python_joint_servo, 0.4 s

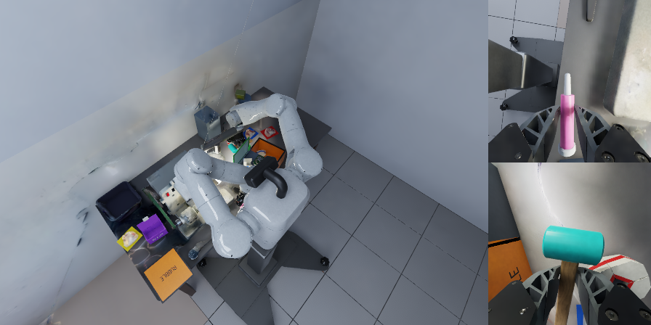R joints -162 57 115 -72 55 10 48, 471 -307 71, -3 2 -100, 100 -7 -3, 21. L joints -19 -102 38 -114 34 -42 -38, 173 -42 66, 1 15 -99, 99 14 4, 18. Camera -181 348 1260, 38 -41 -83, -72 -69 1
right.servo_j([-2.820, 0.998, 2.009, -1.252, 0.967, 0.173, 0.845])
right.gripper.move(0.021)
left.servo_j([-0.339, -1.787, 0.659, -1.992, 0.592, -0.739, -0.669])
left.gripper.move(0.018)

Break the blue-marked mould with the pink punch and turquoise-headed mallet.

right.servo_j([-3.011, 1.087, 2.040, -1.050, 1.016, 0.163, 0.912])
right.gripper.move(0.010)
left.servo_j([-0.194, -1.829, 0.747, -1.886, 0.650, -0.760, -0.725])
left.gripper.move(0.006)
